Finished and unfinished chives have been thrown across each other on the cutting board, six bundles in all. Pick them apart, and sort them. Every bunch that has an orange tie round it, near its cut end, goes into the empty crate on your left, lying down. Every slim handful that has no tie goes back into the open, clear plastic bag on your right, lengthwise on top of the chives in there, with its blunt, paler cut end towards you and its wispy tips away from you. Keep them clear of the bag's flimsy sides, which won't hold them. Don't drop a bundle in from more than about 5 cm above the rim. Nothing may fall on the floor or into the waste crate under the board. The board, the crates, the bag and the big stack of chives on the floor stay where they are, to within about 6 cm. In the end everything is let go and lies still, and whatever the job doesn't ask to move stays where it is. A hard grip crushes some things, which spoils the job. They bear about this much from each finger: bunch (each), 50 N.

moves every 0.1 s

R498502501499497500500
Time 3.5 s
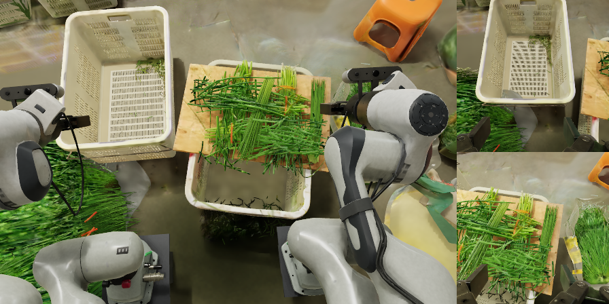C571 R574699351494587549600501509088e569654199 L393699338497588548600498510088e424652189

R496503502499493500500
R491508505497483499500
R486511508495475500500
R481515511493465499500
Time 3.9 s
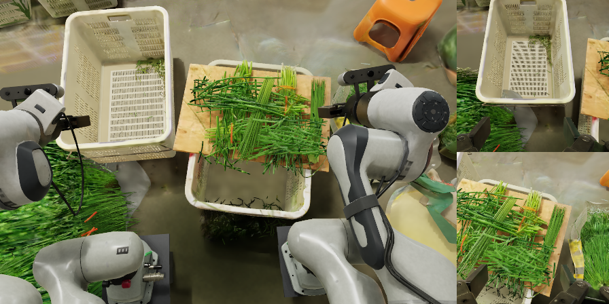C571 R572702352488588546597500525088e574652201 L393699338497588548600498510088e424652189

R478516515492460498500
R477516517491456496500
R478516518490455495500
R480517518491455493500
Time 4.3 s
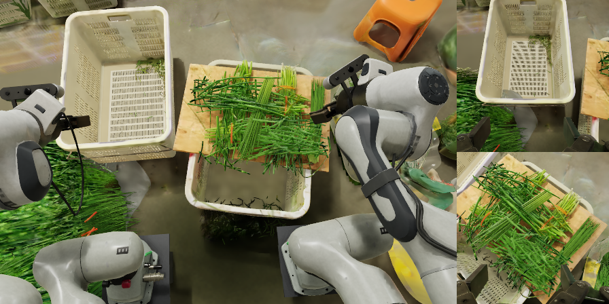C571 R563708354472591532577501564088e587644213 L393699338497588548600498510088e424652189

R482517519492455491500
R484517518493454490500
R484517518494454489500
R485516518495454489500
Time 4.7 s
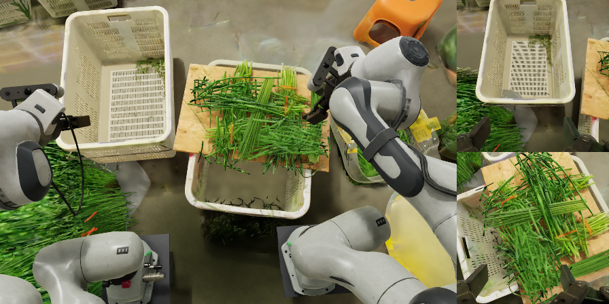C571 R556714358469594513540500592088e594635232 L393699338497588548600498510088e424652189

R485516518496454489500
R485516518497454488500
R485517518498454488500
R485517518500454488500
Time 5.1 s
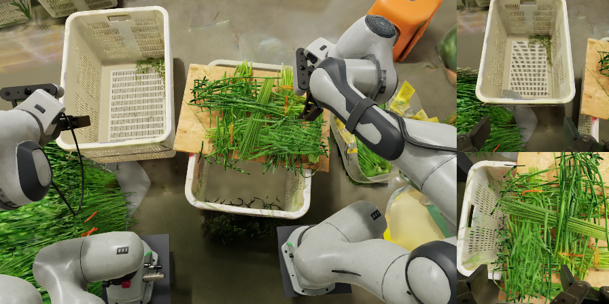C571 R549720362475597499495499600088e592629248 L393699338497588548600498510088e424652189

R486517518500454488500
R485520518501455489500
R485522519502456489500
R483529521503457490500
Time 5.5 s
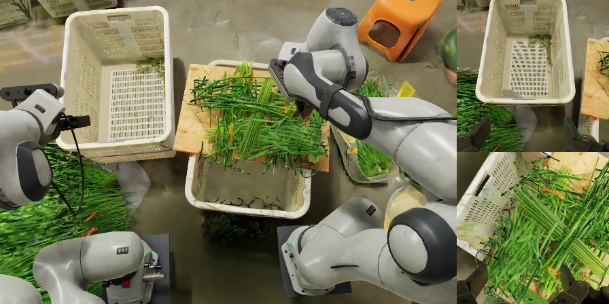C571 R542727365485599493451499587088e585626261 L393699338497588548600498510088e424652189

R481534523505458491500
R478543526506459492500
R476550527506460492500
R475555526506463493500
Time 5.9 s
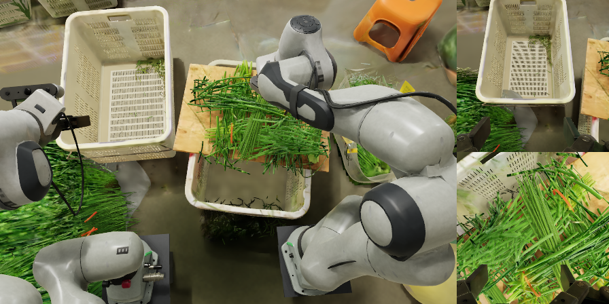C571 R534740371494600495420498560088e575625271 L393699338497588548600498510088e424652189

R474559525505467494500
R476555521504473496500
R479549519503478497500
R486535515502484498500
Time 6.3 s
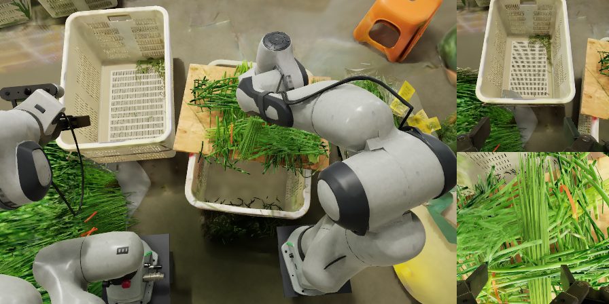C571 R527757376500600499406500535088e561627281 L393699338497588548600498510088e424652189

R489523512502489499500
R492509509501493500500
R494501507501496501500
R495496505
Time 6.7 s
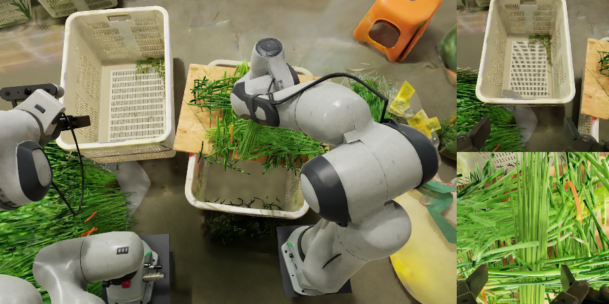C571 R526762378502600500404502529088e555628285 L393699338497588548600498510088e424652189

R495496504
R495496503
R496496503
R496497502
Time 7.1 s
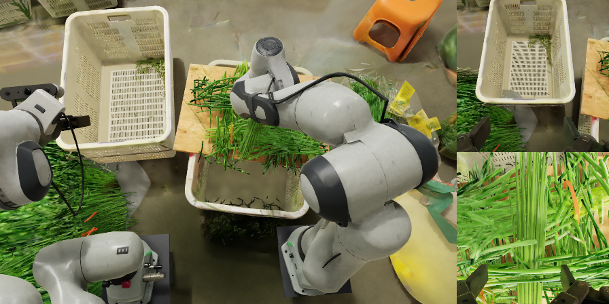C571 R525761378501600501404501528088e555628285 L393699338497588548600498510088e424652189

R497498501
hold
hold
hold
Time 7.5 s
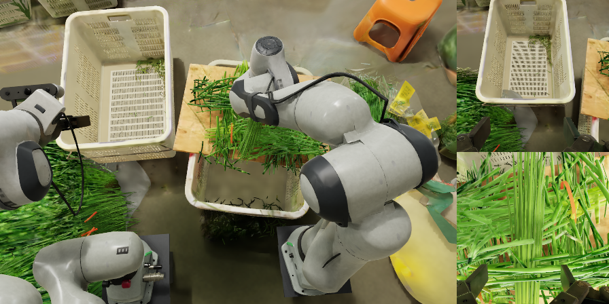C571 R524761379500600501404500528088e555628285 L393699338497588548600498510088e424652189

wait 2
R501505500
R501510500
R501524500
R502537500
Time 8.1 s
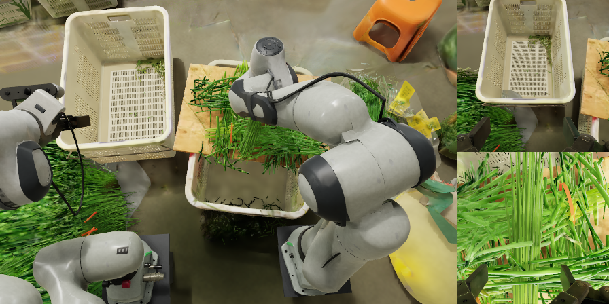C571 R523762378499600500404499528088e554629286 L393699338497588548600498510088e424652189

R503546501500501499500
R505551501
R506546502
R506539502
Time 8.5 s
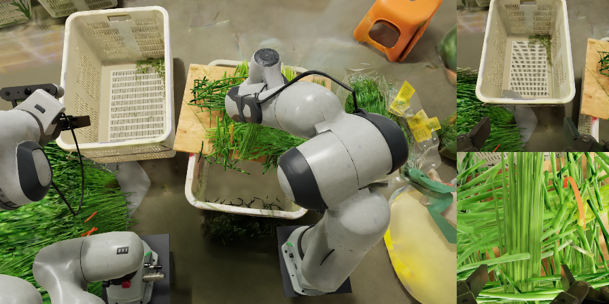C571 R523774378499600499404499528088e547632291 L393699338497588548600498510088e424652189

R505527502
R504518503
R503509503e503503508
R503504504e506501506
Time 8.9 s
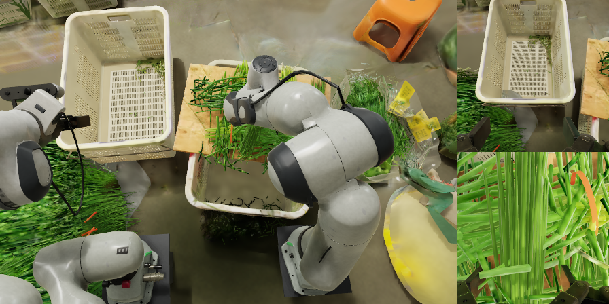C571 R523781377500600499404500528088e543635294 L393699338497588548600498510088e424652189

R504501504
R505499504
R505499504
R504499503
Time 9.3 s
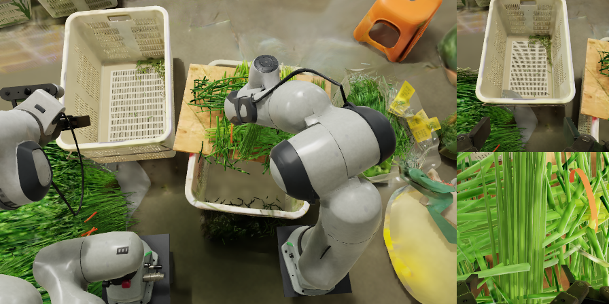C571 R523781378499600499404499529088e544635295 L393699338497588548600498510088e424652189

R504499502
R503499501
R502499500
hold
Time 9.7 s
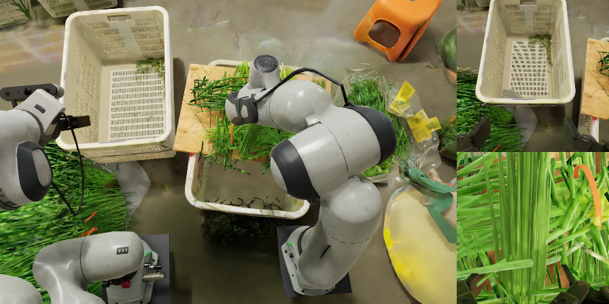C571 R524781379500600500404500528088e544635296 L393699338497588548600498510088e424652189

hold
hold
hold
hold
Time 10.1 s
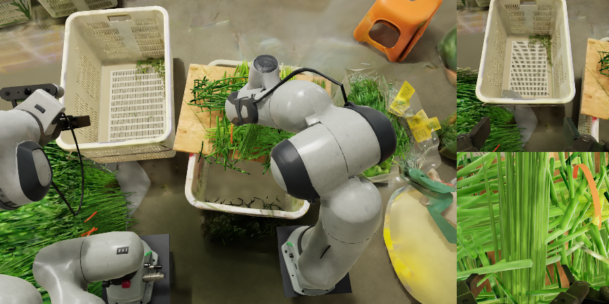C571 R524781379500600500404500528088e544635296 L393699338497588548600498510088e424652189

hold
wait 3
R500499499500501500460
R500498499500501500460
R500498499500500500460
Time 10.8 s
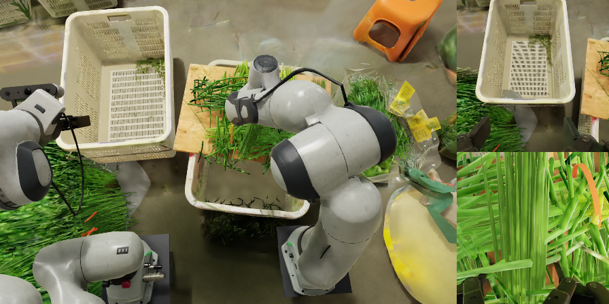C571 R524781379500600500404500529064e544635296 L393699338497588548600498510088e424652189

R500498499500500500460
R500499498500500500460
R501500498500500500460
R501496498500500500460
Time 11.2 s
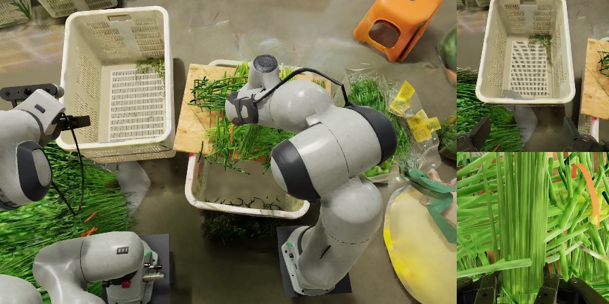C571 R524781379500600500404500529045e544635295 L393699338497588548600498510088e424652189

R501491498500500500460
R502478498500500500460
R503465498
R508452498499503501490
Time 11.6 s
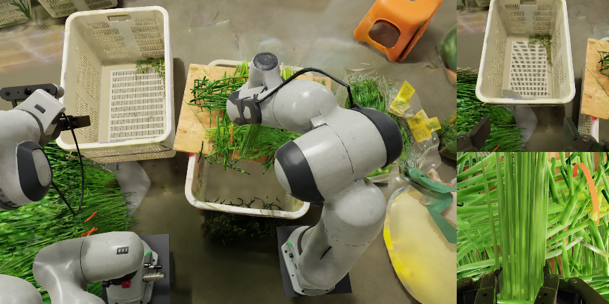C571 R525777380502600501404501529045e547634293 L393699338497588548600498510088e424652189

R511443498499506501490
R526449499499515502490
R538459501499523502490
R555477503499532502490
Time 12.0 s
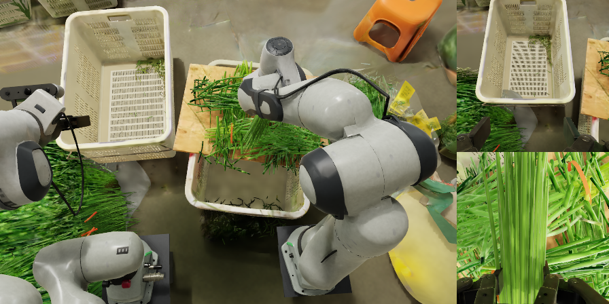C571 R534763381501600500411500545045e556629287 L393699338497588548600498510088e424652189

R568491504498538502490
R575500506498542502490
R577503507498544502490
R575502509499545502490
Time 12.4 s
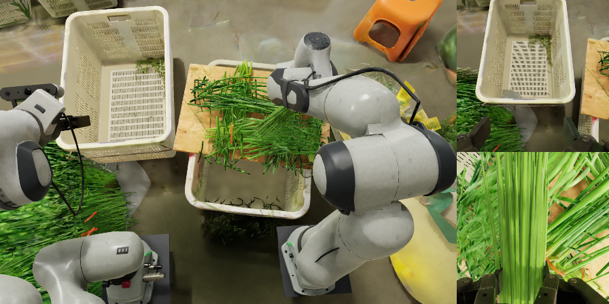C571 R555763382500600499433501574045e562628286 L393699338497588548600498510088e424652189

R572502512499545503490
R571504514499546503490
R573505517499546502490e503509526
R576506521499546501490e501512532
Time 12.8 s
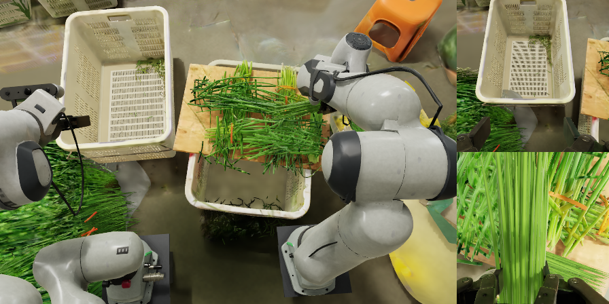C571 R578763383497600500474499597045e566628288 L393699338497588548600498510088e424652189

R577506524499546501490
R577507525499546501490
R577508526499546501490
R578509526499546501490 L507502503499503500500
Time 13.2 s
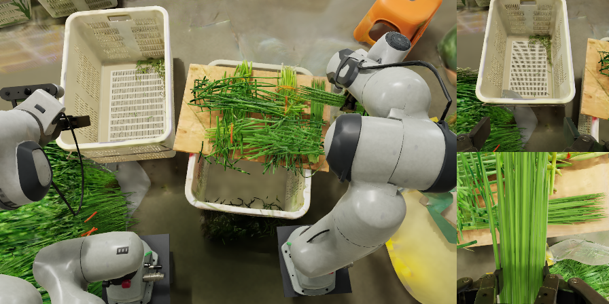C571 R604764387495600502528499596045e568632295 L393699338497588548600498510088e424652189

R579509527499545501490 L513505506499506500500
R581509527499545501490 L533512514497516500500
R582508527499545500490 L551518522496524500500
R581510528500544500490 L571525532494533500500
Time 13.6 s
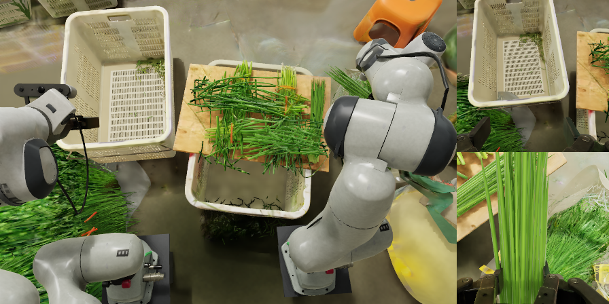C571 R625765389494600504565500576045e570636305 L398701340501588547600499499088e421651190

R579513528500542500490e519539550 L583530539493539501500
R574520527500539500490e522542548 L589532543491542501500
R568527527501536500490 L590531546491543502500
R559537526501531501490 L589530548491543503500
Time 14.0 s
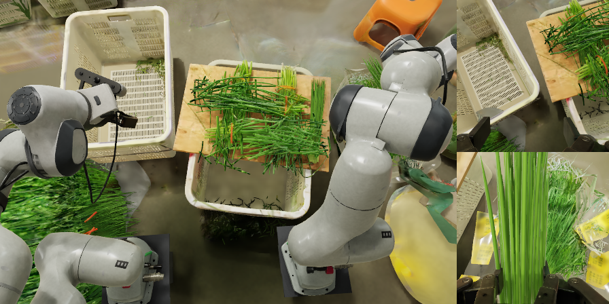C571 R650769393497600507593500537045e576646316 L426712350518592536589500455088e406638207

R553545525502527501490 L588529550492543505500
R545555524502521501490 L587531550492542506500
R540562523502517500490 L587532551493542506500
R533570522502512500490 L587534551495540506500
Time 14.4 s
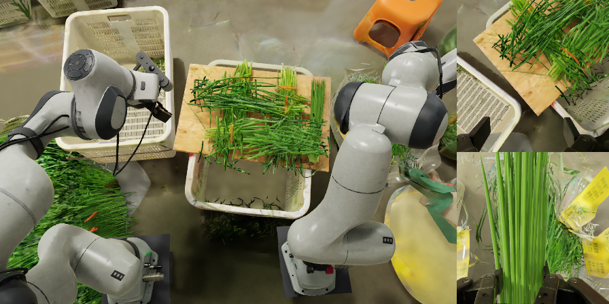C571 R662782394498600508599501514045e583657325 L451721362525595520562500421088e406627236

R528575521502509499490 L586536551496538506500
R521578520503505499490 L585539550497535506500
R517578519503502499490e528558522 L584541549498533506500
R514574517503500499490e527555517 L583544548498530505500
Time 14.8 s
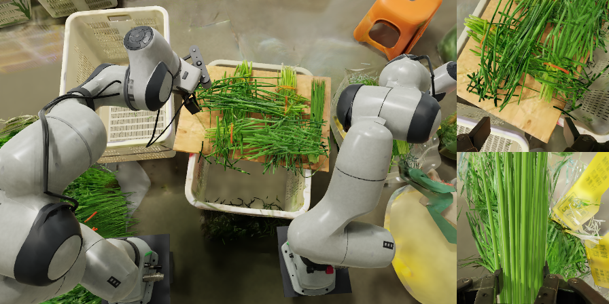C571 R667803395499600508600501507045e589670332 L475733374523597508530501405088e419626263

R512570517504499499490 L584547546498528505500
R512562515504499500490 L583550544498526504500
R511557515504499500490 L583552543498524504500
R509550514504498500490 L578551540498521503500
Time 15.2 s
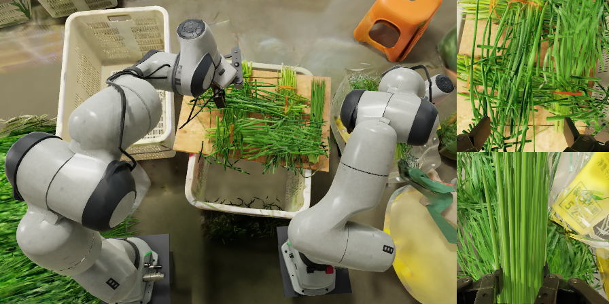C571 R669818396499600509600501506045e595680334 L495746384520598503507501400088e434633281

R508546514504497499490 L574550538498518502500
R507540513504497499490 L562543533499514501500
R506535512504497500490 L552536529499512501500
R505529512504497500490 L537524523499509501500
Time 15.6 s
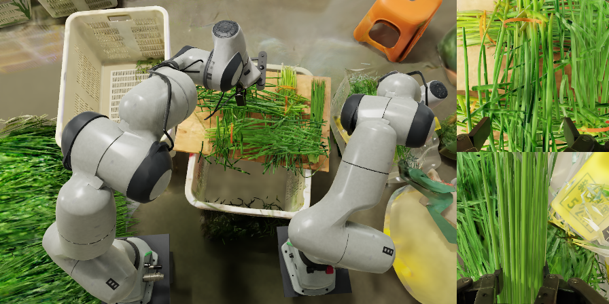C571 R671828396499599510600501506045e598688336 L515762394518598499491501400088e447647297

R504523511504498500490 L526514517499507501500
R503518511504498500531 L515505512500504501500
R502515510503498500531 L508499508500503501500
R501513510503497500531 L504497505
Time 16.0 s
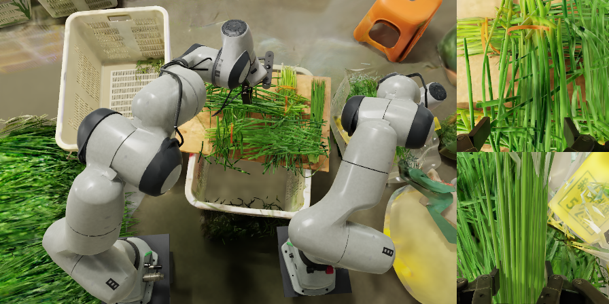C571 R671830397499599511600501506052e599690336 L519766397518598498488500401088e451653301

R501513509503497500524 L503496503
R500514507502497500511 L502497502
R499515505502498500500 L502498502
R499515504 L501499502
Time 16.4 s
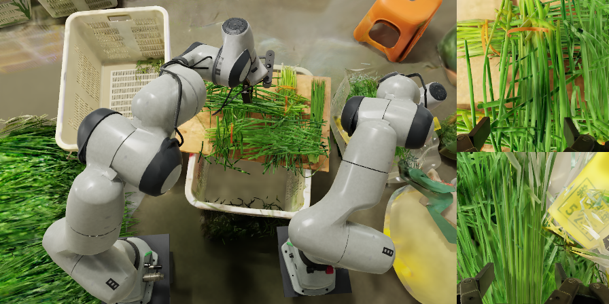C571 R671830398499599512600501507076e599691336 L519764397518598498487500401088e451653301

R500513503 L501500503
R501508503 L501502502
R501503502 L501502501
R501499502
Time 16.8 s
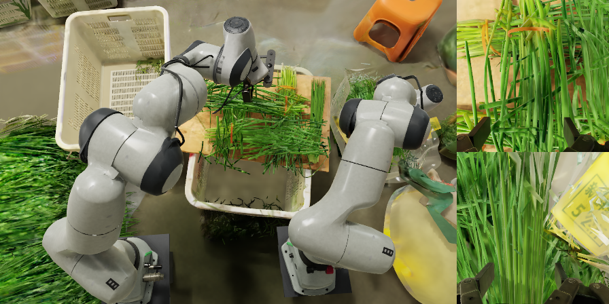C571 R671834399499599513600500508076e599695336 L520765397517598498486500401088e451654302

R500496501
R500496499
R499496498
R499497498
R498497498
R498497498
R498497498
R498497498
R498497498
R498497498
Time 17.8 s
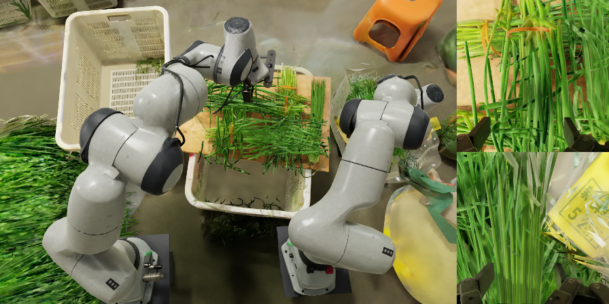C571 R672833400499599513600500508076e599695336 L520765398517598498486500401088e451654302

R498498498
R498499497
R497500497
R498500498
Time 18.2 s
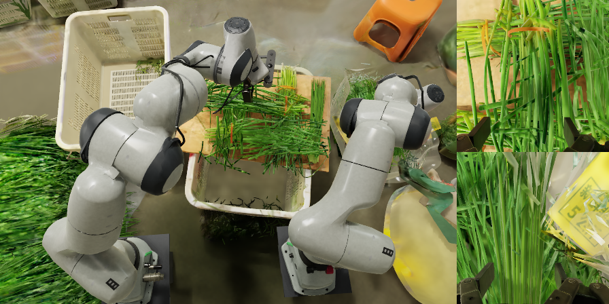C571 R672833399499599513600500507076e599694336 L520765398517598498486500401088e451654302

R498500499
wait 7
L499503499
L500507499
L501519499
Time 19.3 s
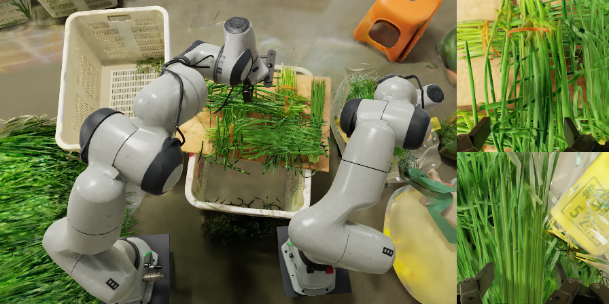C571 R671833399499599513600500508076e599694336 L520765397517598498486500401088e451654302

L503530499
L505543499
L508552501
L509553503
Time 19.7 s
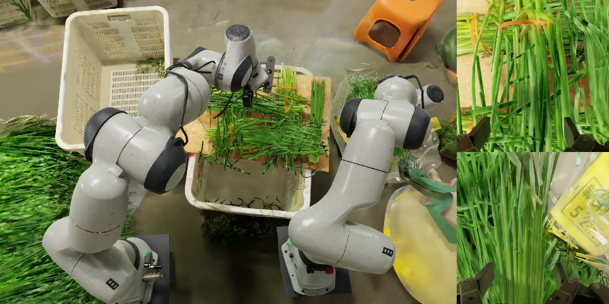C571 R671833399499599513600500508076e599694336 L520773396516599497486499401088e453656304

L510550504
L509541505
L509532506
L508523508
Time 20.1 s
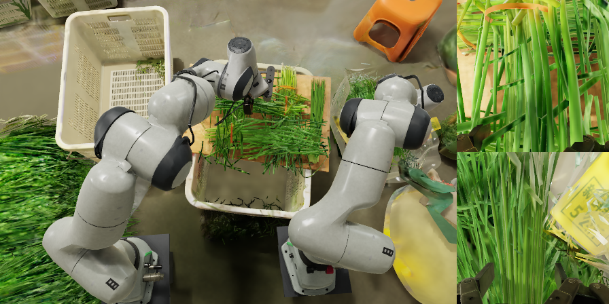C571 R671833399499599513600500508076e599694336 L521784395516599497486499401088e455661306

L508517508
L508512509
L507510509
L507509509
L507509509
L507510509
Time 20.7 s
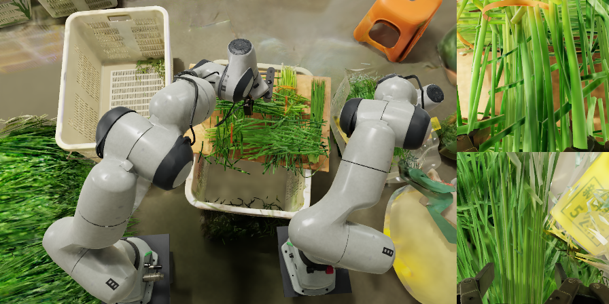C571 R671833399499599513600500508076e599694336 L521785395516599497486499401088e455662307

L507510508
L506509507
L505507505
L503504504
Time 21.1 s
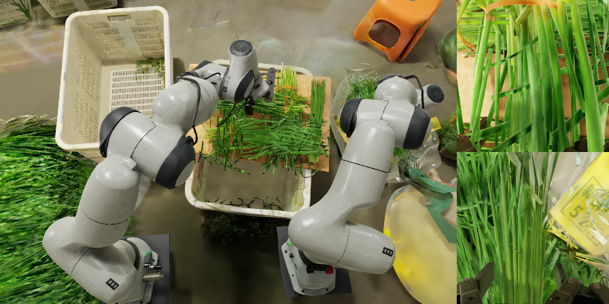C571 R671833399499599513600500508076e599694336 L522788396516599498486500401088e456664308

L501500502
L500498501
L499497499
L499497498
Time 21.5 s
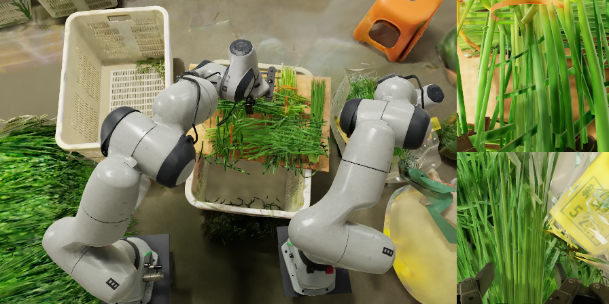C571 R671833399499599513600500508076e599694336 L523788398517599498487501401088e456665309

L499498497
L500498496
L499498496
L499498497
L499498497
L498498497
R500497500 L498498497500500500460
R500493499 L498497497500500500460
